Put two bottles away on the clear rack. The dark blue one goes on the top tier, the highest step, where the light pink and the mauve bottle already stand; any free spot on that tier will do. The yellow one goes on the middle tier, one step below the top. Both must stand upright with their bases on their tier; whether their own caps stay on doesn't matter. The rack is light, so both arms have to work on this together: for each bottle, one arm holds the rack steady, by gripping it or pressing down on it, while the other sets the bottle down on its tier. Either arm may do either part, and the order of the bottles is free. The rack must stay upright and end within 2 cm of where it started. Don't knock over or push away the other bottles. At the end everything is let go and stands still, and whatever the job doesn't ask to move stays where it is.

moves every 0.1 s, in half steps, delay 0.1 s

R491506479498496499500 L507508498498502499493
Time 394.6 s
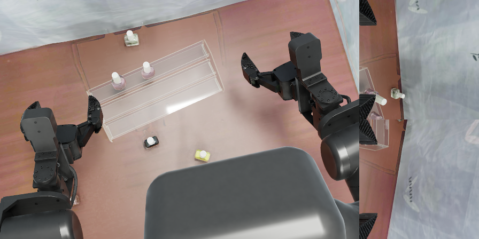C580 R547736340468560574591497541105e599684215 L440735309493559580599498511106e458686177

R480512459498492499500 L514516495498504499493
R470518440496488499495e543470485 L519524492498506501481e469492492
R467522431496488499495e551466489 L521528489496506501484e461490492
R468522432496486499500 L521530489494508500488
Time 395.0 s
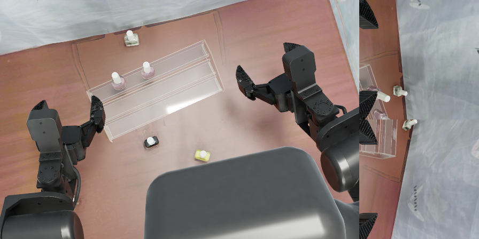C580 R542738331464560571588497547103e603680213 L442739309495560580600499508090e455685177

R465524429494486498494 L527532491494508498477
R469522430494488498500 L527534491496508499482
R465520429494488498500 L529534491496510501486e475494500
R477514453496492499500e525482500 L519524491496506501494e475494500
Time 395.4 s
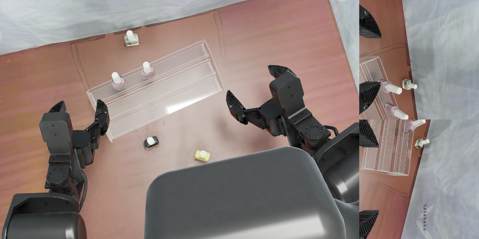C580 R536743317459563566584498555098e609675210 L448746307500563578600498502069e451685176

R477514455498490499500e526484503 L519524492498506501480
R474518443498488499500 L524528494498508501481
R468524427494486498500 L530536489494510500486
R478516451496492499500 L520522495496506499495
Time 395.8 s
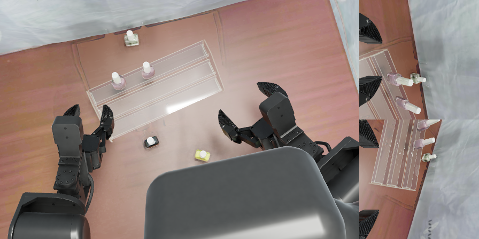C580 R530745307454564562579498561097e612672209 L452751305503565576600499497051e449684176

R479516453496492499493 L518522494498506499482
R474520441496490499493 L522526494498508501483
R468522427494488498494 L527534491496508501486
R478516451496492499500 L518520494496506501495
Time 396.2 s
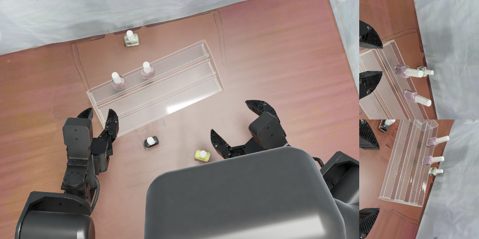C580 R525748297451566557575499566091e614670208 L457756303506567574600499492035e448684177

R479514453496490499500 L514516495498504501487
R476518444497488497500 L515518498498506501488
R467522429497488497500 L520524493496506499490
R478516451496492499500 L511514497
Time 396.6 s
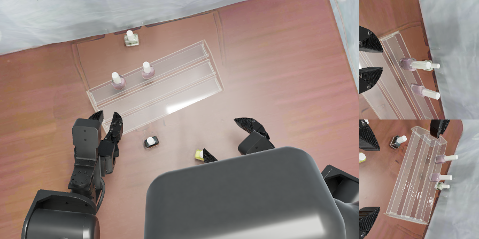C580 R520751287448567553570498571090e614668208 L460760302509568572599499489023e447685178

R478516449496492499493 L509512496499504502490
R474516443497490497493 L511514497499504502491
R468520432496488499494 L514516495498504499494
R482512460498492499500 L509510498
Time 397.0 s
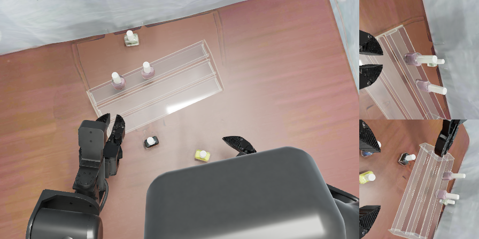C580 R515754276445569548565499576084e614668207 L462763301510569571599499486014e447685179

R486512467498494499500 L506508500498502501495
R484510467498494499500 L509510498498504501495
R484510465496494499500 L508508500
R489506479 L504506499
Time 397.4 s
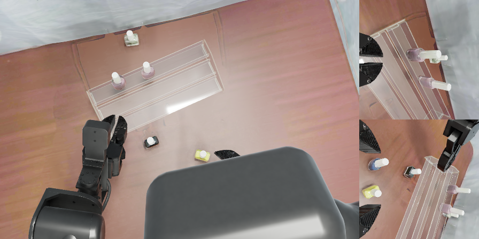C580 R512756270444570544562500578084e614668207 L463765301511570570599500485008e447686179

R490506483500496500500 L504506499
R490506483 L504506499500502500500
R491506485501496498500 L506506500
R493504486 L506504502
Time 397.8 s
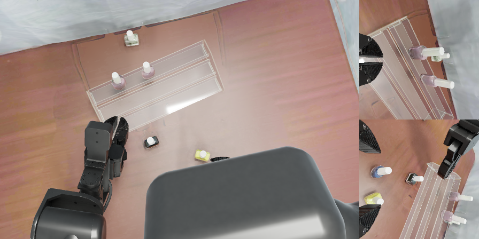C580 R511757266443570543560500580084e614668207 L464766300512570570599500484008e447686179

R494502492 L502504501
R494502490498498499500 L502504501500502500493
R495504488 L504504499498502501493
R492502490 L504504499
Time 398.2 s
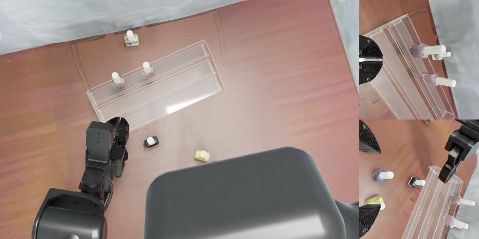C580 R510758264443571542559500581084e613668206 L465767300512571569598500483000e447686180

R495502495
hold
hold
hold
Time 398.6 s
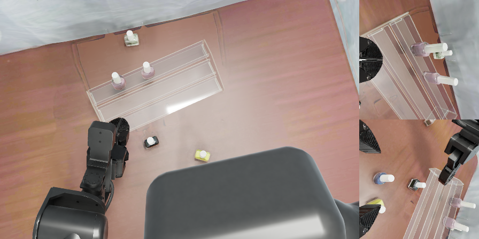C580 R509758264443571542559500581084e612669206 L465767300512571569598500483000e447686180

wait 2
R488514507500498500482 L503514505
R477528515500498500482 L503526511
R472534520500500500471 L504532509
R475530518500500500480 L502526507
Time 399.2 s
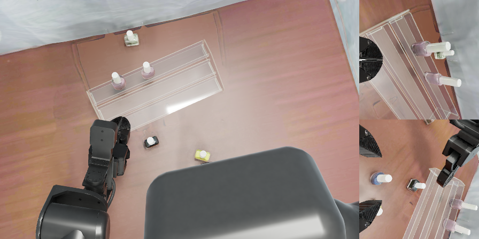C580 R506762266443571542559500581064e610672208 L466771302512571569599500483000e448687182

R480522513500498500487 L503522503
R485520510500500500488 L501518502
R488518507500500500491 L502516501
R488514505499500502494 L502514501
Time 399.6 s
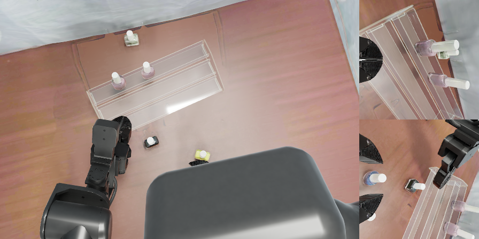C580 R503767268443571542559500581047e605677209 L466775302512571569599500483000e448688184

R490510506499500502493 L502512499
R493510504500500500495 L501514498e488500505
R493508504e502510517 L501514496e488500505
R496506501500500500460e506508518 L498514493
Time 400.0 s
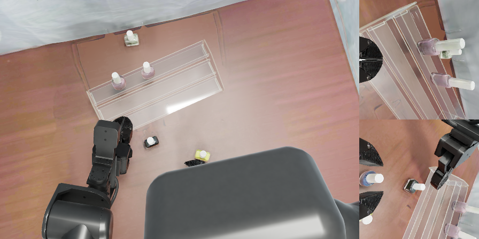C580 R501768269443570542559500581041e604678211 L466777303512570570599500483000e448689185

R499504502500498500460 L499516489
R501502498498498499469 L499516487
R500500500500500500484 L500516485
R501500498500500500484 L498516485
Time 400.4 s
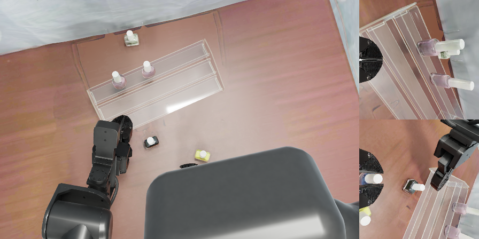C580 R501769270442570542558500581017e605679213 L466777303512569571599500483000e447689185

R501500498500500500484 L498516485
L498516485
L498516485
L498516485
L498516485
R500482506 L498516485
R498464516 L498516485
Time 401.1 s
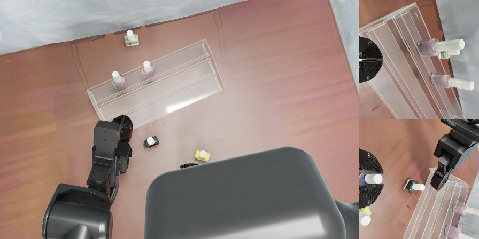C580 R501768270443571541558500581017e605679213 L466777303512569571599500483000e447689185

R494438538 L498516485
R494422554 L498516485
R492422578501504502490 L498516485
R489430594 L498516485
